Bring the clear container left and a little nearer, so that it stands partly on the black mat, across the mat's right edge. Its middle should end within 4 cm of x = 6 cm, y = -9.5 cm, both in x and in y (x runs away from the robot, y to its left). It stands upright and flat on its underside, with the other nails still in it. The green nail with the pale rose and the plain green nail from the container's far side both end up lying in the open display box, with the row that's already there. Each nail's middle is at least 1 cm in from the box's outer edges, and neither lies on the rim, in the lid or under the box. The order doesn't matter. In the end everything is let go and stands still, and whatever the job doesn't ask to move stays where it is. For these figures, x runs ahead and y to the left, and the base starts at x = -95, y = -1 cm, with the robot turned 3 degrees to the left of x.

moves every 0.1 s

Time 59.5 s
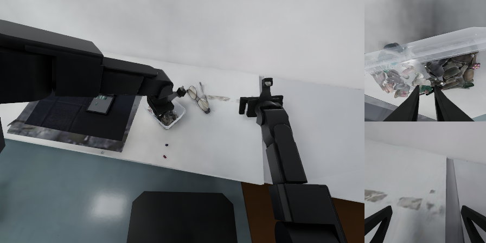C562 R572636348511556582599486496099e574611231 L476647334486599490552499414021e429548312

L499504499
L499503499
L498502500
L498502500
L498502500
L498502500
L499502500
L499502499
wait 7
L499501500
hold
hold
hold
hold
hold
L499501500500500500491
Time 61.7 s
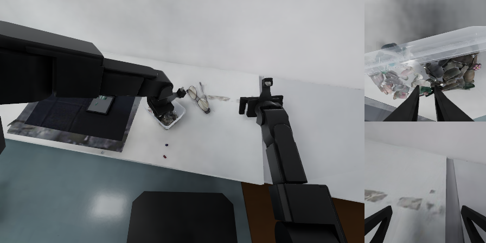C562 R572636348511556582599486496099e574611231 L475647333486599490551499414020e429549312

L499501501500500500491
L499501500500500500493
hold
hold
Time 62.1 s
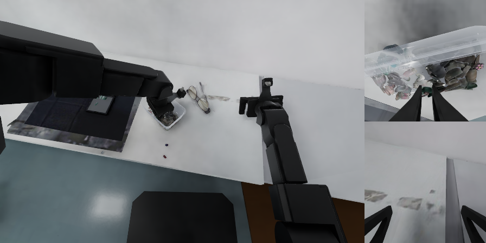C562 R572636348511556582599486496099e574611231 L475648333486599490551499414014e429549312

hold
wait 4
L500500501500499500486
L500501501500500500486
L500501501500500500486
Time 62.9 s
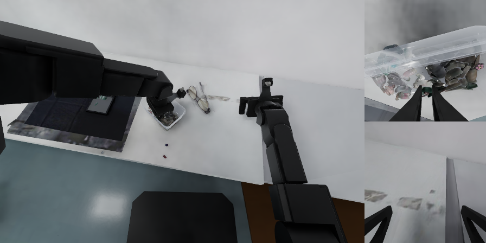C562 R572636348511556582599486496099e574611231 L475648333486599490551499414014e429549312

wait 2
L500498501
L500496501
L502492502
L504487502
L506477504
L507470504
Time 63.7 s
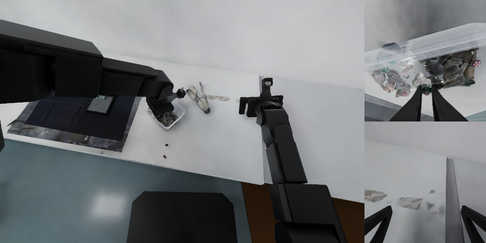C562 R572636348511556582599486496099e574611231 L475645332484598489552499415014e428547312

L508465508
L508466508
L508473505
L507478504
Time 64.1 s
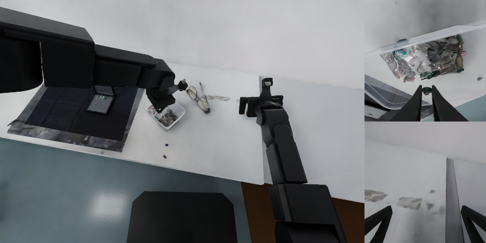C562 R572636348511556582599486496099e574611231 L477637334485598489552499414014e426542313

L505485503
L504488504
L503490504e500491502
L503490504
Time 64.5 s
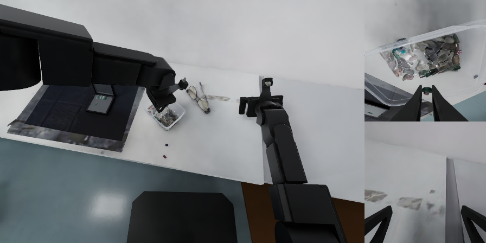C562 R572636348511556582599486496099e574611231 L477635334485598489552498415014e426541313

L502491504
L503492502
L502494502
L501496503
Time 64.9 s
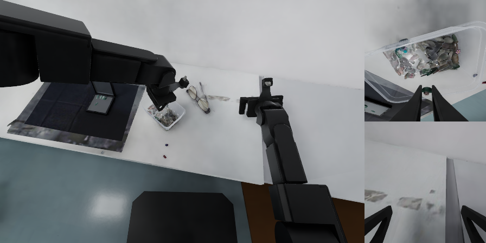C562 R572636348511556582599486496099e574611231 L477634334486598490551499414014e426540313

L500498502
hold
hold
L490500502502498498490
L480500503504496496490
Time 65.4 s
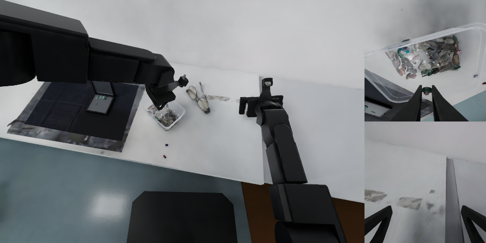C562 R572636348511556582599486496099e574611231 L476633335488599492552499415014e423539312

L458500505506492494490
L446500507509490491490
L436501507510488490490
L435502505509488490490
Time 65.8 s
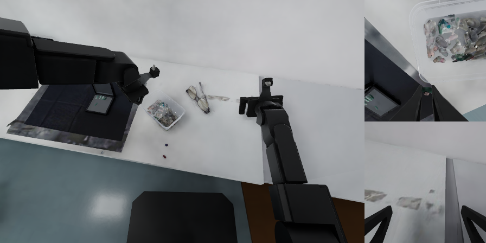C562 R572636348511556582599486496099e574611231 L455632341503600505565502424014e403536303

L438504503509489490490
L439506502509489490490
L436508502508488490490
L434510505508487491490
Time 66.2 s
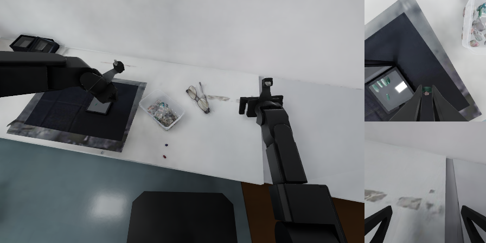C562 R572636348511556582599486496099e574611231 L433632344519596520574500433014e386535290

L440525507506489495490
L450536505503492497490
L470539501500496500490
L484534501499497502490
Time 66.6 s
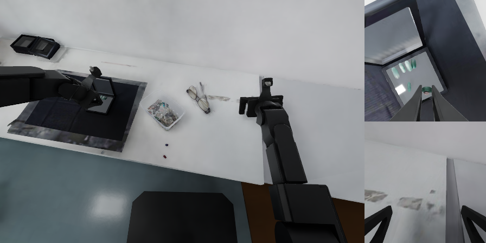C562 R572636348511556582599486496099e574611231 L417641346522594527580499441014e383539286

L498520501
L500512499
L498507499
L498506499
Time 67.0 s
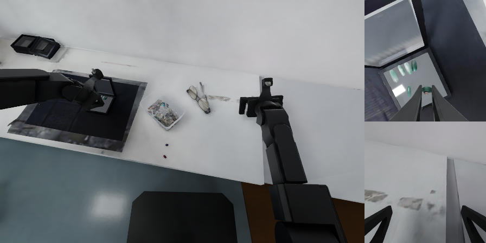C562 R572636348511556582599486496099e574611231 L417644347522594527581499441014e385541287

L498506499
L499506498
L500506498
L501505498
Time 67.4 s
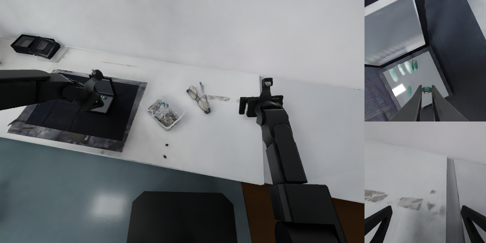C562 R572636348511556582599486496099e574611231 L417645346521594527581499441014e385541287

L501503499
hold
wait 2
L499501500500500500516
L499501500500500500516
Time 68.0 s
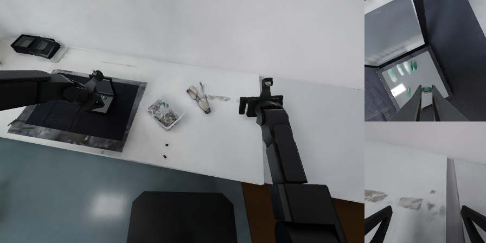C562 R572636348511556582599486496099e574611231 L417645346521594527581499441021e385542287

L500501500500500500515
hold
hold
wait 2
L501491500
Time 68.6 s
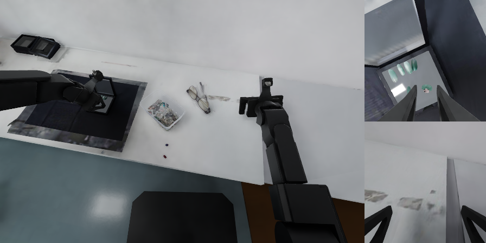C562 R572636348511556582599486496099e574611231 L417645346521594527581499441028e385541287

L502481500
L517466502499501500500
L528453507498502501500
L553463510494504500500
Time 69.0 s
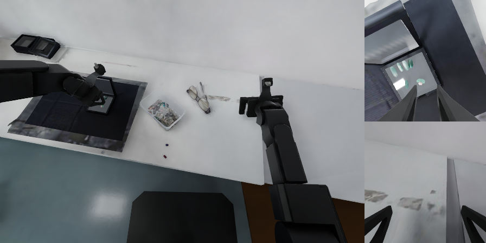C562 R572636348511556582599486496099e574611231 L421636346516596521581499441028e385537288

L567478511491505501500
L578492511489508501500
L579493512488508501500
L565494514490505503500
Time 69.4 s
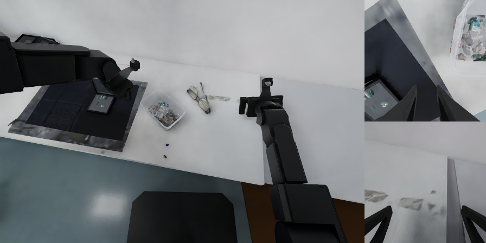C562 R572636348511556582599486496099e574611231 L450634346514599501575490435028e400538301

L554496517491503504500
L538496514493501503500
L527496514497500502500
L509495510
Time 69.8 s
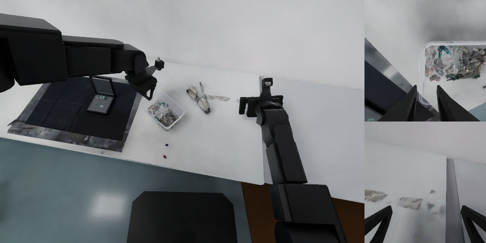C562 R572636348511556582599486496099e574611231 L466635348509599491573487433028e414541309

L499495509
L497494507
L498494506
L498494505
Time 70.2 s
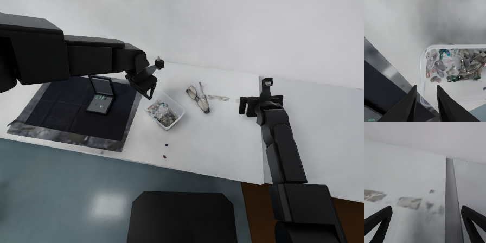C562 R572636348511556582599486496099e574611231 L465635349509599491573487433028e415541309

L499494505
L498495505
L499497503
hold
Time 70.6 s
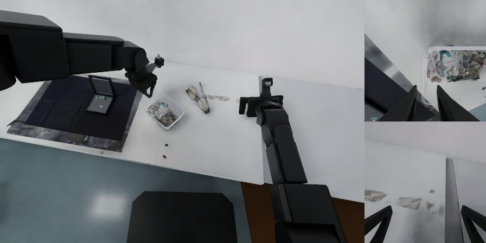C562 R572636348511556582599486496099e574611231 L466633350509599491574487434028e415540309

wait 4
L499509499
L500516498
L500523496
L503528492498502500500
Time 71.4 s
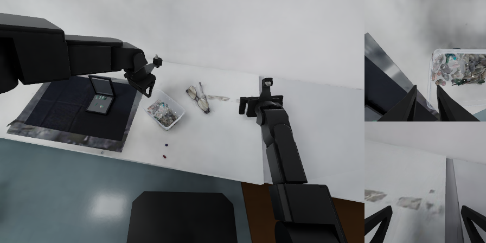C562 R572636348511556582599486496099e574611231 L464636351510599492575487435028e416542309

L505521492498502500500
L502512494
L501506496499501501471
L501506496499501501471
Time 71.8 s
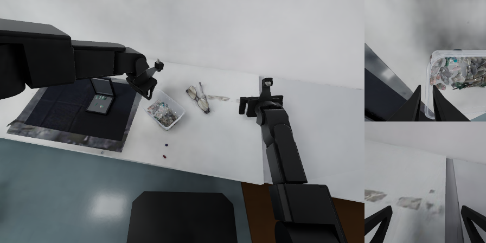C562 R572636348511556582599486496099e574611231 L465639350510599491574487434009e417544309

L501506496499501501483
L503505496
L503505496
L502505496
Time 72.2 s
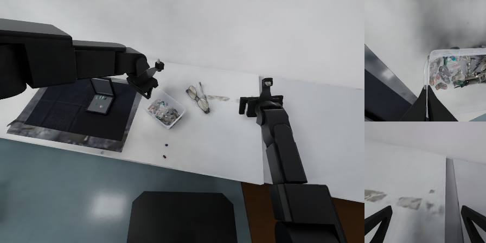C562 R572636348511556582599486496099e574611231 L465639350510599491574487434001e417544309

L499499495
L497492495
L484491491
L471491488
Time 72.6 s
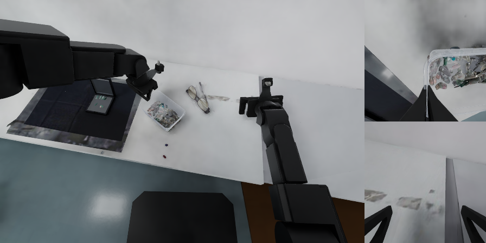C562 R572636348511556582599486496099e574611231 L463639347509599490573486433001e415543308

L460492490
L460491491
L465491491
L466491490
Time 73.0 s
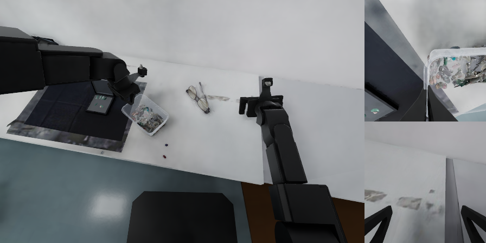C562 R572636348511556582599486496099e574611231 L448639343508599489574487434001e404541303

L470494492
L474496494
L487500498
L495504500
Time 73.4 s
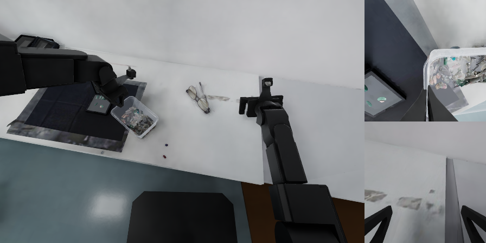C562 R572636348511556582599486496099e574611231 L440639341509599490574487434001e399540300

L498502502
L498502501
L498502500
L498501500
L498501500
L498501500
L498501500
L498501500
L498501500
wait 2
